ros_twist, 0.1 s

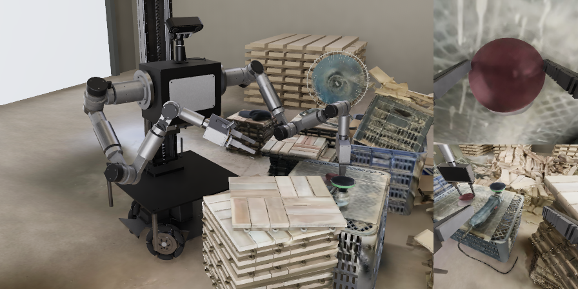R 520 18 631, 59 68 -43, 76 -66 0, 91. L 567 488 401, 4 5 -100, 70 -71 0, 90. Base. Camera 1594 -917 1153, -76 55 -34, 59 81 0

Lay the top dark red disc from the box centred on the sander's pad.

right_twist: {linear: {x: 0.000, y: 0.000, z: 0.000}, angular: {x: 0.00, y: 0.00, z: 0.00}}
right_gripper: {position: 0.092}
left_twist: {linear: {x: 0.001, y: 0.000, z: 0.009}, angular: {x: 0.00, y: 0.00, z: 0.00}}
left_gripper: {position: 0.078}
cmd_vel: {linear: {x: 0.000, y: 0.000}, angular: {z: 0.00}}
